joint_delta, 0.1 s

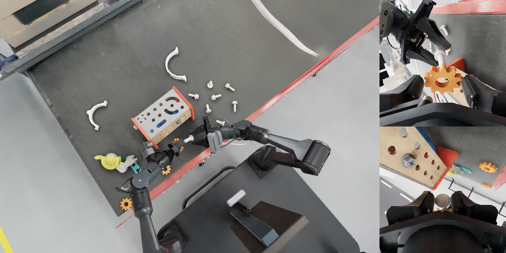R joints 17 73 -29 -73 -39 23, 276 -71 153, 54 77 -35, -81 36 -46, 25. L joints -15 85 -62 -63 54 13, 286 12 201, 17 -83 -54, 12 56 -82, 53. Camera 165 47 1021, 18 -15 -97, -64 -77 1

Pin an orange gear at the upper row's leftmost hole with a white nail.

R497512496519481498475 L502513511438496531459
